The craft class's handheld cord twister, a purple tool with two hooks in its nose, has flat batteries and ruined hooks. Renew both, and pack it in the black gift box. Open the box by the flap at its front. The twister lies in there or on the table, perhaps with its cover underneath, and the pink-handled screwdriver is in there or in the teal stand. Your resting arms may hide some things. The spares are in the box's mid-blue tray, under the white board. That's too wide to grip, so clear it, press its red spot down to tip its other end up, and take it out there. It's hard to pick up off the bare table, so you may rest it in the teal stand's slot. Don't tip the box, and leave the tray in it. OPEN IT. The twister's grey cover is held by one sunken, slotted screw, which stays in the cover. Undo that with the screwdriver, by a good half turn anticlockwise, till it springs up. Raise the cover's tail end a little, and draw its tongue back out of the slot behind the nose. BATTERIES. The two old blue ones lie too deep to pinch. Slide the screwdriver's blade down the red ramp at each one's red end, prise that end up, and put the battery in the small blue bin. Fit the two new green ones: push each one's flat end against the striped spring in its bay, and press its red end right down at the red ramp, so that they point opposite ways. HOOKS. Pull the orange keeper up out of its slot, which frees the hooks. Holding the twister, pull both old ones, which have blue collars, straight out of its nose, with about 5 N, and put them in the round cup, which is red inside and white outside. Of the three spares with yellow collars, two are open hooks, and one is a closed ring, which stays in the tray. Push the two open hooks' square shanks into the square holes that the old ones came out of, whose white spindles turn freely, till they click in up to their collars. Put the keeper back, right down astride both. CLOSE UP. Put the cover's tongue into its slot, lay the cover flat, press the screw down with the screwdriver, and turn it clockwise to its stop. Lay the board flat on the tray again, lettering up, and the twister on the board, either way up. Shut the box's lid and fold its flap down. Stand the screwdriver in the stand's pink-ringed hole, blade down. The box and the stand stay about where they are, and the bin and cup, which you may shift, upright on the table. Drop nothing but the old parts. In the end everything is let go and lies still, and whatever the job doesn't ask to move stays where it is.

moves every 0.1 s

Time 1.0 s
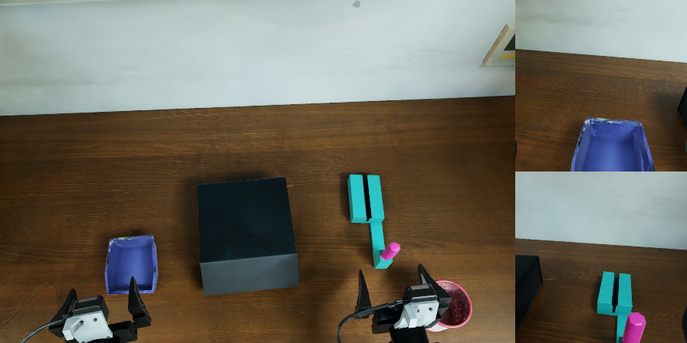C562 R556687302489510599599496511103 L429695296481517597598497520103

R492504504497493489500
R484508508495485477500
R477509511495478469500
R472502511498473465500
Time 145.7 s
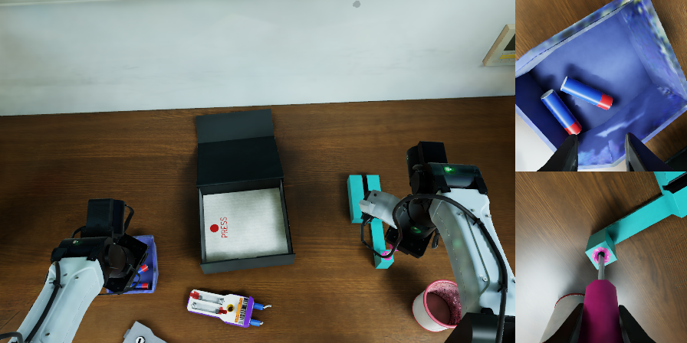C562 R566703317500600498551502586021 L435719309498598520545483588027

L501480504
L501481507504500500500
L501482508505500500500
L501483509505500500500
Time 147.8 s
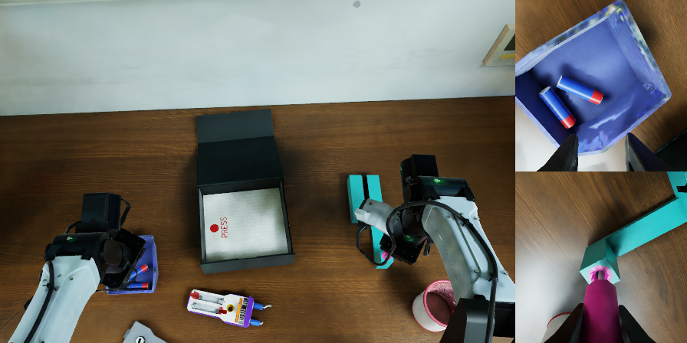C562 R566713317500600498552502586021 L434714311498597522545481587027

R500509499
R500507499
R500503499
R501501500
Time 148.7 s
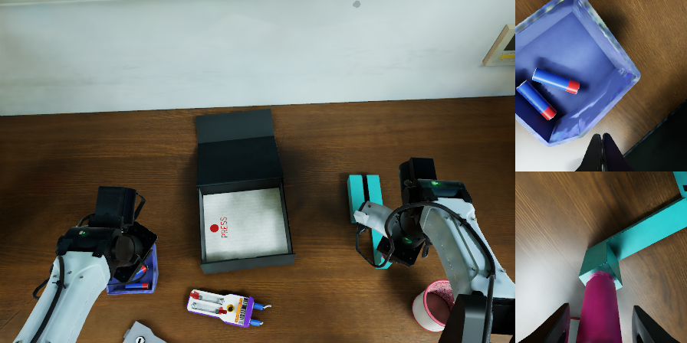C562 R566716317500600498552502586039 L443710315498596526558479579000

L554492529501539514500
R501493505502499500500 L552498528500540516500
R501486509505500499500 L551499528501541517500
R501462509506500499500 L550512529502541518500
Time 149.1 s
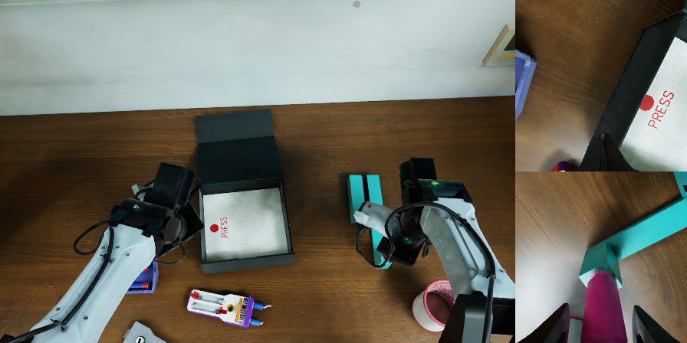C562 R566715317500600497551503586039 L462706326498595531587486548000

R500438508506500499500 L549524528502540518500
R485437512510510505487 L537533522501533516500
R471448516515520510487 L526535516500526514500
R454470513514530519493 L512531509500516510500
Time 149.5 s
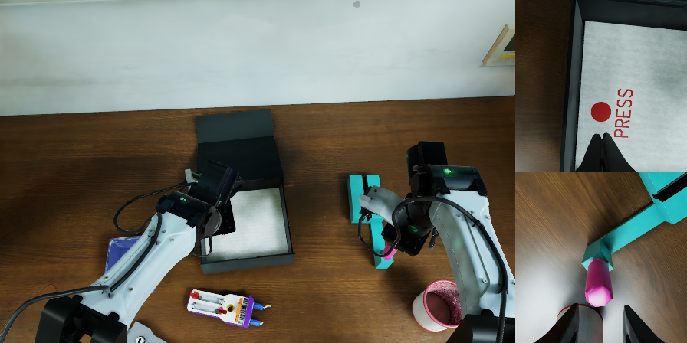C562 R563702320495600503560500580027 L474713333496594535598497518000

R441484513513536525500 L504528505500510506500
R434494511509539531500 L500522501499506504500
R432499505503539535500 L497522495496504505500
R431498505498538538500 L496523491495503505500
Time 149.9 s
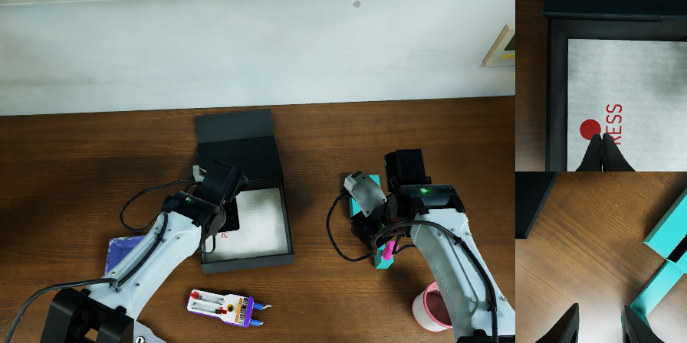C562 R545704326473594521582511556027 L475714336497592539599497514000

R431497504494537541500 L496523492495502505500
R430495505489534543500 L496522491495502504500
R430494503485531545500 L497522491495502504500
R438502501483524540500 L498518493496502503500
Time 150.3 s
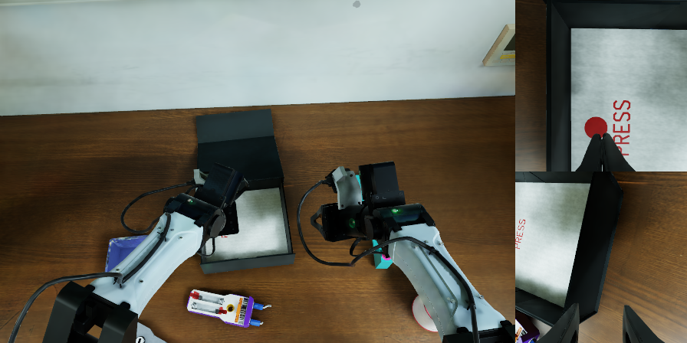C562 R525705333447578533584546529027 L474718334495593536599500513000

R447517496480518535500 L499510496498502502500
R465518492481512523500 L500503499
R480511489484507514500
R488497493492503508500
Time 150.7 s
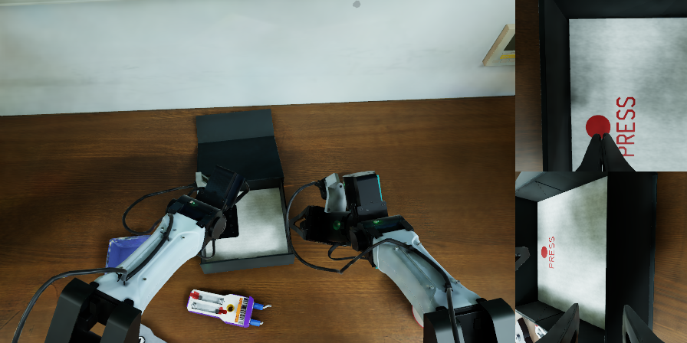C562 R517711332435570529575566509027 L474720334494594535599502511000

R491493497497501505500
R492494497499500503500
R493495498
R494495498
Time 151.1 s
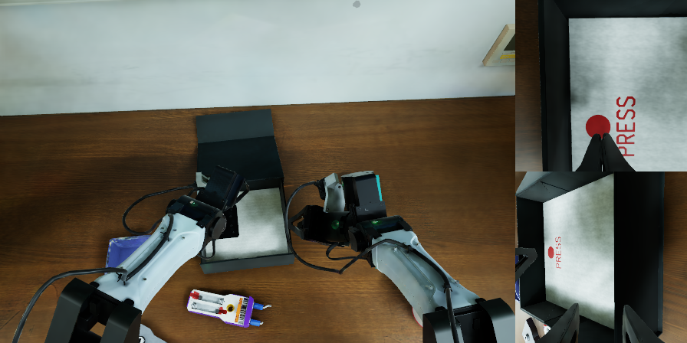C562 R515710332433569529573568507027 L474720334494594535599502511000

R496496499
R498497500
R499497500
R500497500
R500497500
R500497500
R500498500
R500498500
R500498500
R500498500
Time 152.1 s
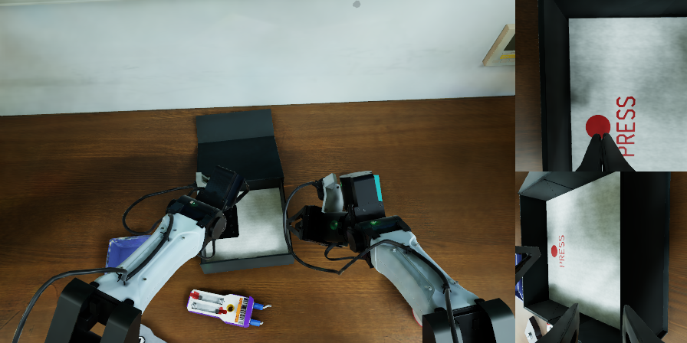C562 R514710331433568528573568507027 L474720334494594535599502511000

hold
hold
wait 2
L499510500
L498518500
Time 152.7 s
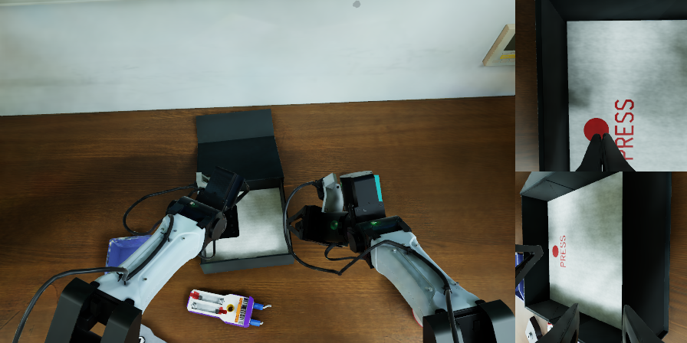C562 R514709331433568528572569508027 L475721334495593536599501511000

L497522498
L498522497
L499518498
L500514499
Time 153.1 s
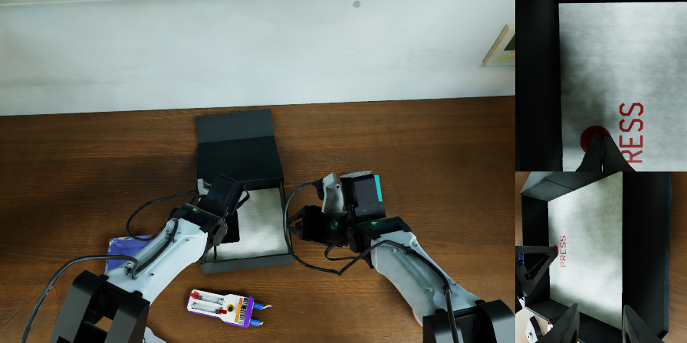C562 R514709331433568528572569508027 L474727334495593536599501511000

L500510500
L501510499
L501510499
L502512499
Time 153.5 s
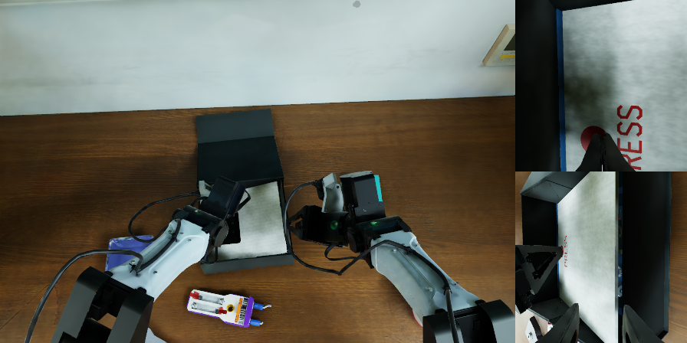C562 R514709331433568528572569508027 L475729334495593536599501511000

L502512499
L501509498
L500506498
L500506498
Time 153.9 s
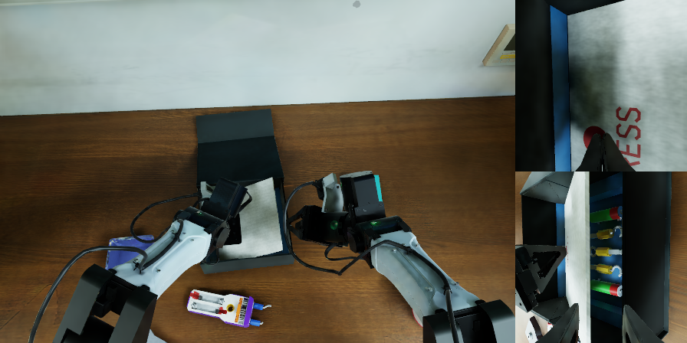C562 R514709331433568529572569508027 L475730334494593536599502511000

L500506498
L500506498
L500506498
L500506498
L501505498
L501505497
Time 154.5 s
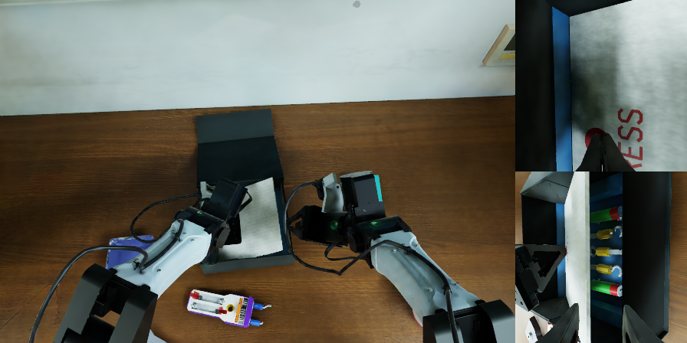C562 R514709331433568529572568508027 L475730334494593536599502511000

L501505497
L501504497
L501504497
L501504497
L501504498
L501504498
L501503498
L501503498
L501503498
L501503498
L501503498
L501503498
R497501501 L501503498
R494502501 L501503498
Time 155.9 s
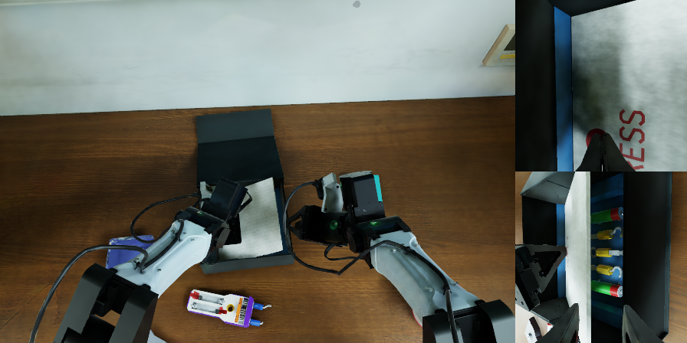C562 R514709331433568529572568508027 L475730334493593536599502512000

R492503501501499500500 L501503498
R492505500 L501503498
R493507500 L501503498
R493509500499500500500 L501503498
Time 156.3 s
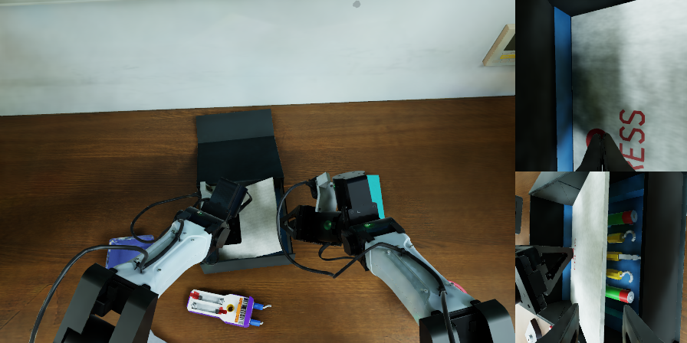C562 R511708332432567530572568512027 L475730334493593536599502512000

R496509500 L501503498
R499510499497500499500 L501503498
R501510499496500499500 L501503498
R500509500497500499500 L501503498
R500509500497500499500 L501503498
R500509500497500499500 L501503498
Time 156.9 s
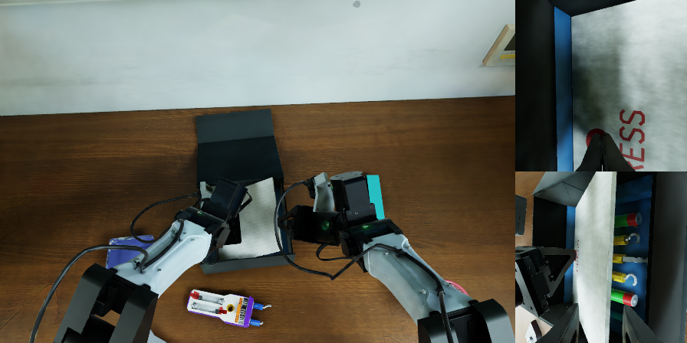C562 R510708332432566531572569512027 L475730334493593536599502512000

R500509500497500499500 L501503498
R500507500 L501503498
R500503501 L501503498
L501503498
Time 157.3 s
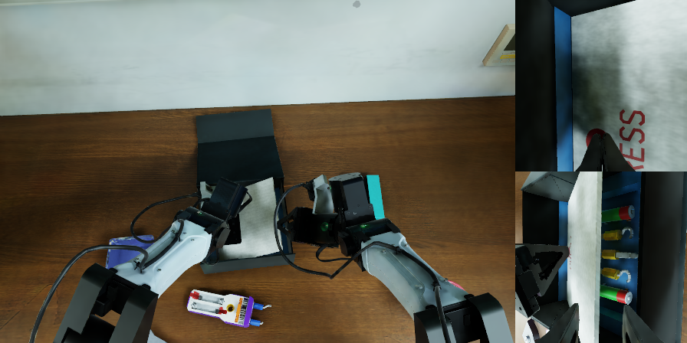C562 R510711331432568529572568510027 L475730334493593536599502512000

R500498502 L501503498
R500498502 L501503498
R499498502 L501503498
R499497502 L501503498
R499497502 L501503498
R500497502 L501503498
L501503498
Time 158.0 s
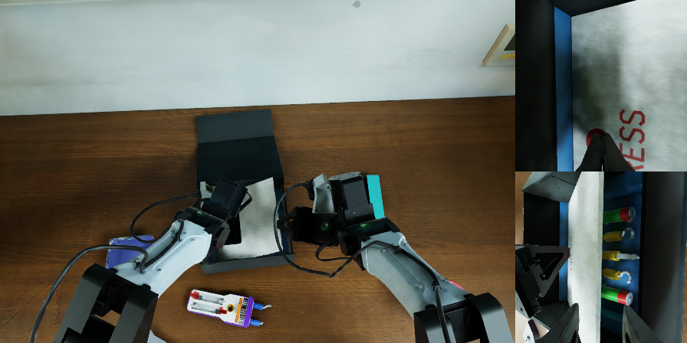C562 R510711332432568529572568510027 L475730334493593536599502512000

L501503498
L501503498
R496504502 L501503498
R492508503 L501503498
R490510504 L501503498
R493507503 L501503498
R495505504 L501503498
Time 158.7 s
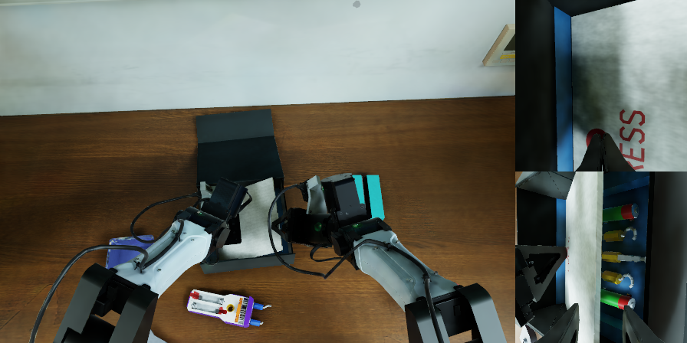C562 R507714332432568528573568510027 L475730334493593536599502512000

R495504505 L501503498
R494505505 L501503498
R494506504 L501503498
R494506505 L501503498
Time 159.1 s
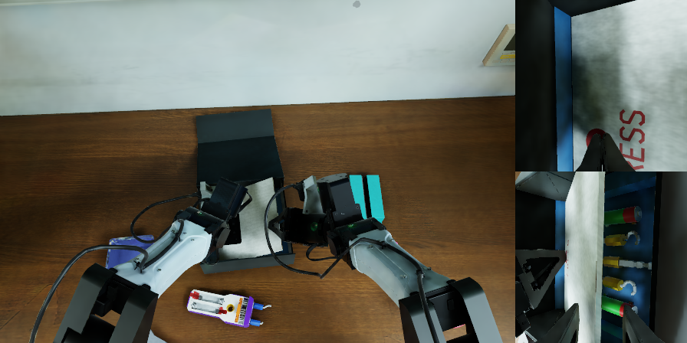C562 R506715333432568528572568511027 L475730334493593536599503512000

R495505504 L501503498
R498504503 L501503498
R500503502 L501503498
R500503502 L501503498
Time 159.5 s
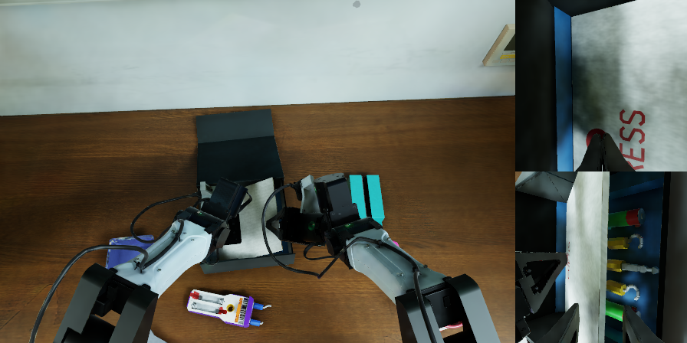C562 R505716333432568528572568511027 L475730334493593536599503512000

R500503502 L501503498
R500503502 L501503498
R501503501 L501503498
R501503500 L501503498
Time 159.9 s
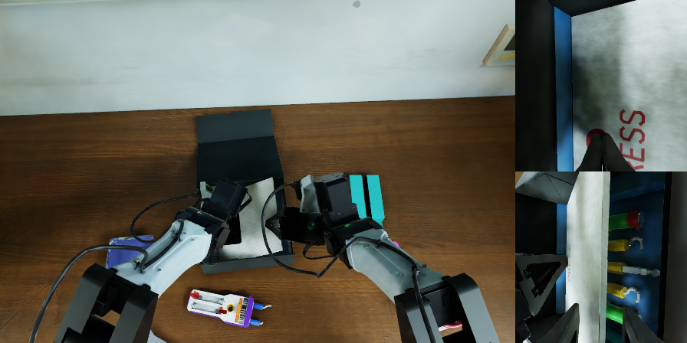C562 R504716334432567529572569511027 L475730334493593536599503512000

R501503500 L501503498
R501503499 L501503498
R501502499 L501503498
R501503499 L501503498
R501502499 L501503498
R501502499 L501503498
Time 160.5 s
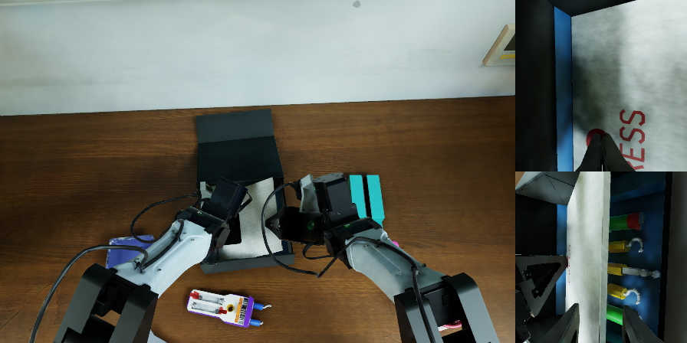C562 R504716334432567529572569511027 L475730334493593536599503512000

R499501498499500504484 L501503498
R498500498498500508484 L501503498
R498498496497500515489 L501501499
R499500492494499519500 L501499501
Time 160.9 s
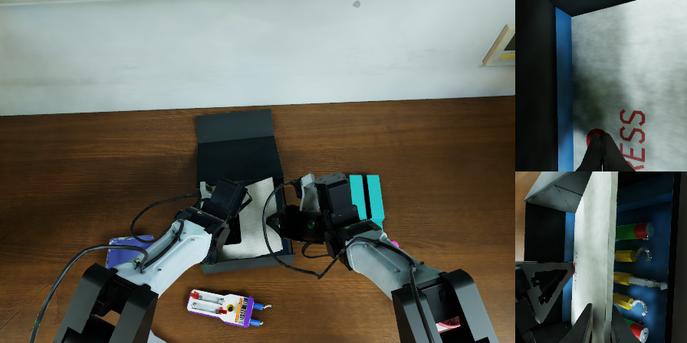C562 R503715336427561531566574512009 L474730334493593536599503512000

R499499490493498519500 L501496502
R500499490494498517500 L502493503
R500498490494498515500 L502491504
R500498490494497514500 L502489506
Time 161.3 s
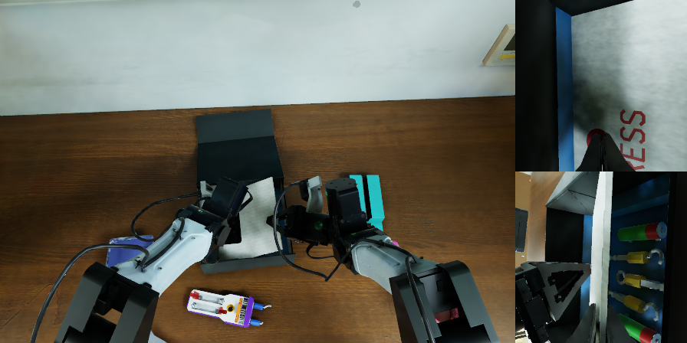C562 R503715336418549530554584510006 L474730334492593535599504512000

R500498490494497510494 L502489506
R501499490495498507495 L502489506
R501499490497498504500 L502489506
R502500491498497503500 L502489506
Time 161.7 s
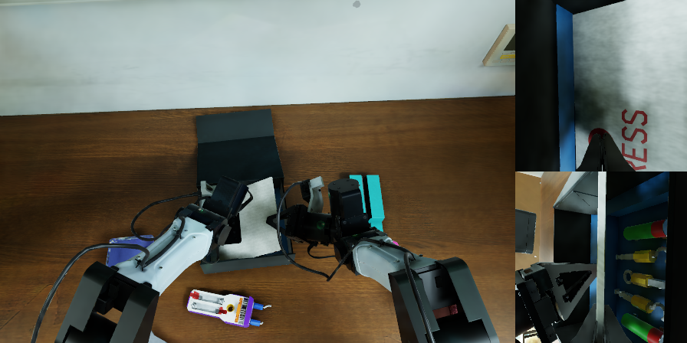C562 R503714336416545529549587508003 L474730334492594534599504512000

R502500491498497502500 L502489506
R501500491498497502498 L503489507502501497500
R501500492499498502498 L503490507502501498500
R500500492 L503490507503501498500
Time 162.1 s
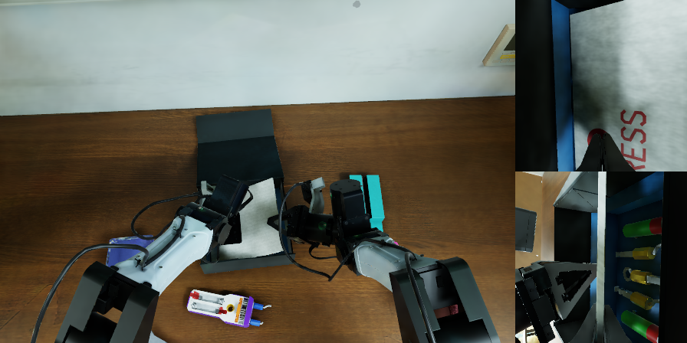C562 R503714335415544528548587507003 L475730334494594532599503511000

R499500493 L502491507503501499500
R499500494 L499493505
R499500494 L499493505
R499499495 L498494504
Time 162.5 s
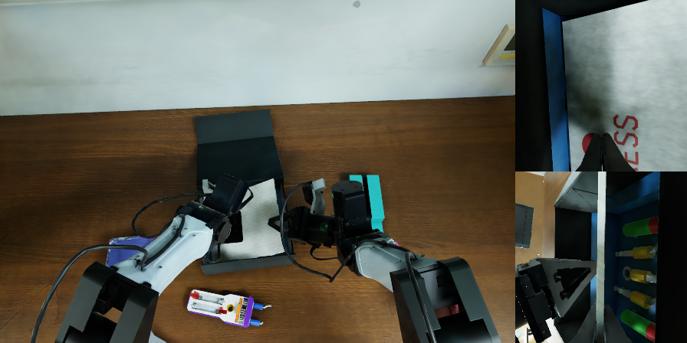C562 R504714335415544528547588507003 L476730334495594533600502510000

R499499496 L498494504
R499499498 L498494503
R499499499 L498495503
L498495502
L498495502
L498496502
L498496502
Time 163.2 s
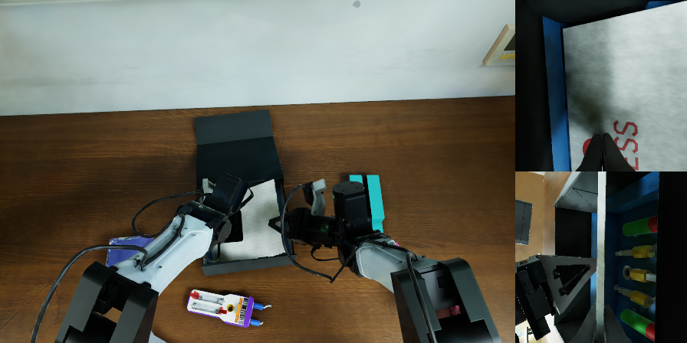C562 R504714334414544528547588508003 L476729335495594533600502510000

L498496502
L499496501
L500497501
hold
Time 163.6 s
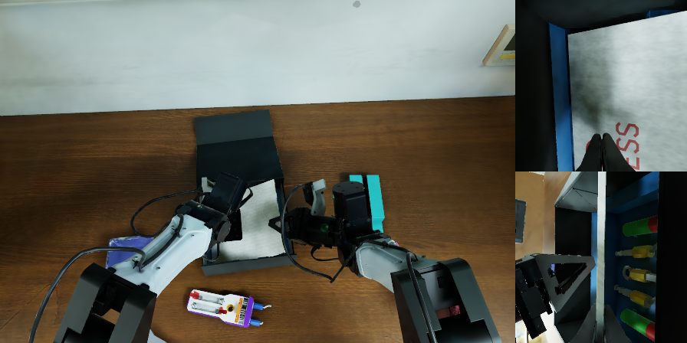C562 R504714334414544528547588508003 L476728335495594534599502510000

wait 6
L500497500501500499500
L501492501
L501478500
L500465500
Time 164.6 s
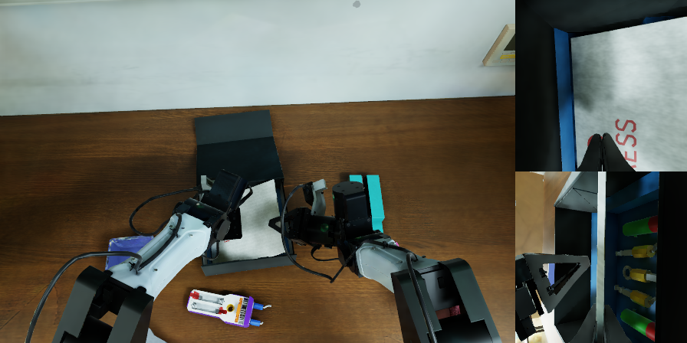C562 R504714334414544528547588507003 L475724335494594534599502510000

L501462501502500499500
L502459503503500498500
L501461500
L501467499
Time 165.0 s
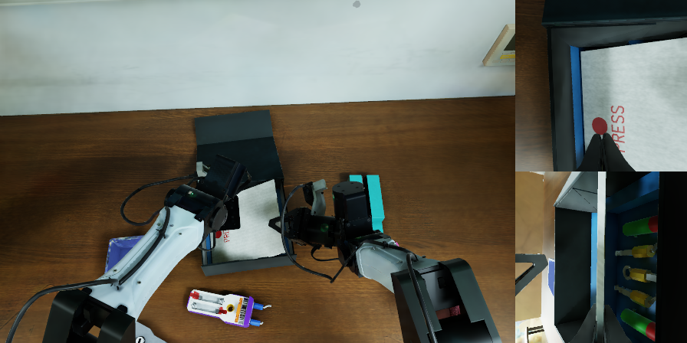C562 R504714334414544528547588507003 L475710335495593536599501510000

R494490502502498500498 L494468499
R489481503505497501498 L486470498499500500500
R490473505504499499498 L473478497
R494467506502500497498 L465485498499501500500
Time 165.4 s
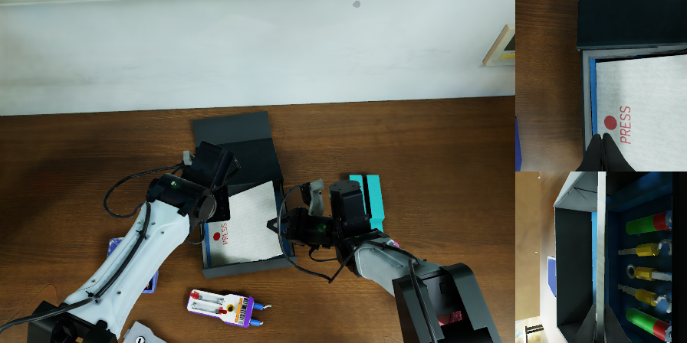C562 R503713333415546526549587506003 L471701335494593537599502512000

R496466508503501498498 L470493495497502500500
R499462512504502497498 L484503492495503500500
R502462514502504494498 L498510491495504499500
R504459516502506493498 L503512492495504499500
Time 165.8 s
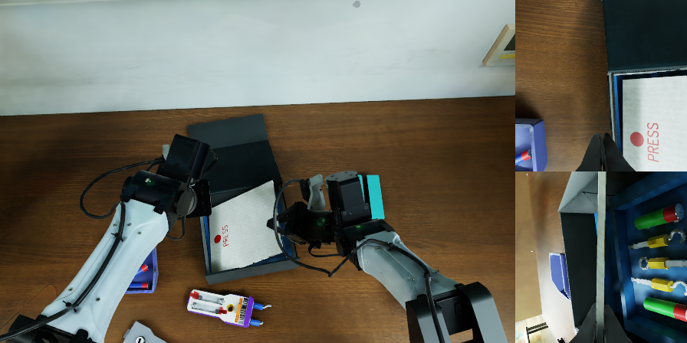C562 R503706331420555523556583497003 L463696336493592538599503513000

R503455518504506492498 L503512491495503499500
R504454519503508492498 L502512492495502499500
R504455519501510491498 L502512492495502499500
R504454520501511491498 L502512492496501499500
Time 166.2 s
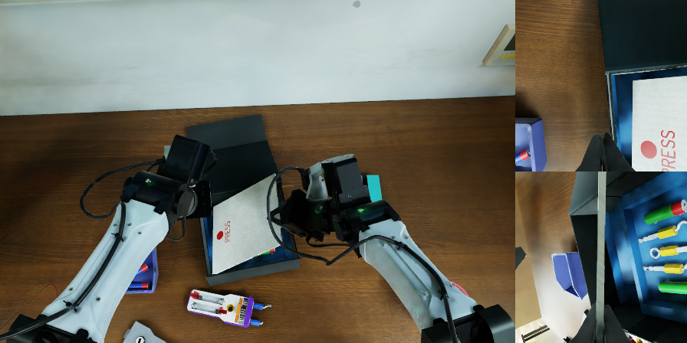C562 R503696331426564521563577488003 L463697335494593537599502511000

R504453520500512491498 L501510494496501499500
R510456521502511491498 L500505497
R517461524505511492498 L500502499
R519469524506510492498
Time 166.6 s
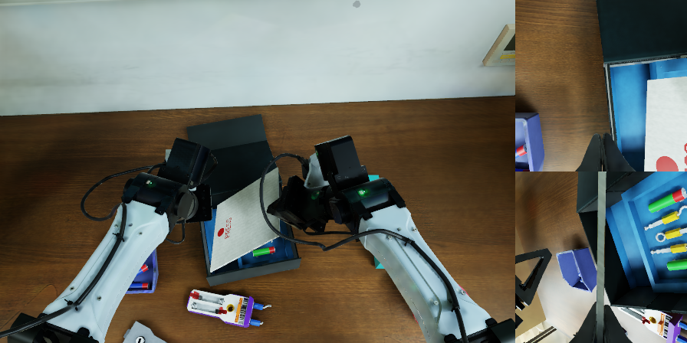C562 R503686330432571519568571479003 L463699334495594535599502510000

R519474523506508493498
R518476523507507494498
R517480523508506495498
R517484523507506495498
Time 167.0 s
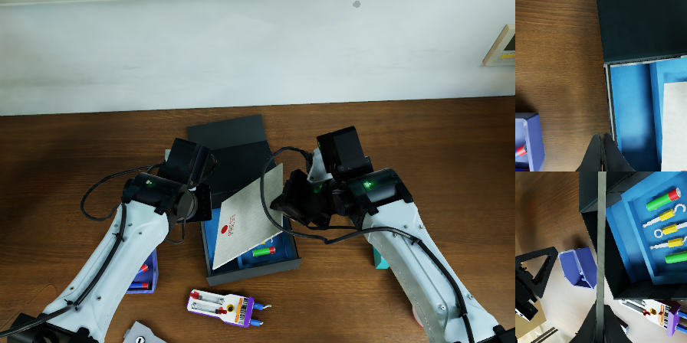C562 R505681330435573519569568477003 L463699334495594535599501510000

R518485522507506495498
R518485523507506494498
R518486523507506494498
R516488524508505495498
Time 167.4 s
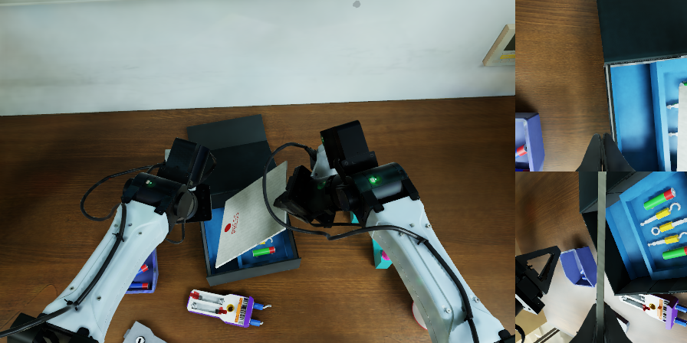C562 R506678330436574520570567476003 L463699334495594535599501510000

R515492524508505495498
R514496522507505495498
R514496522507504495498
R514496522507504496498
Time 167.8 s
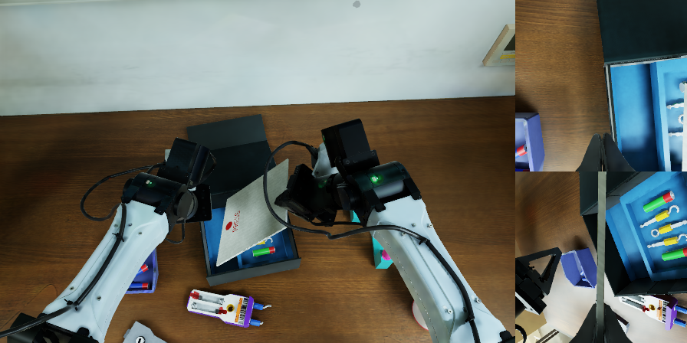C562 R507677330437574521570567476003 L463699334495594535599501510000

R513496522507504496498
R511499518505504496498
R506502513503502497498
R503503508
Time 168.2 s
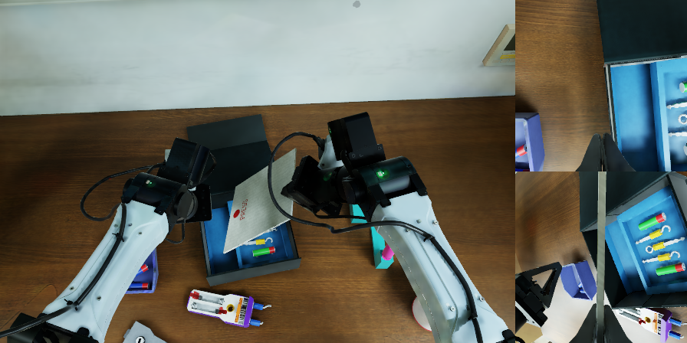C562 R510676335440575526572565477003 L463699334495594535599501510000

R501502504
hold
hold
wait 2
R514497501503497499498
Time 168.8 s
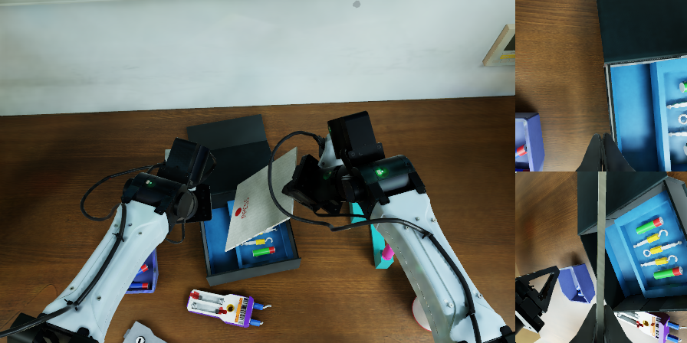C562 R511676336440576527573565477003 L463699334495594535599501510000

R529496502505495498498
R540494502507492497498
R530494498506491498498
R526491497507489499498
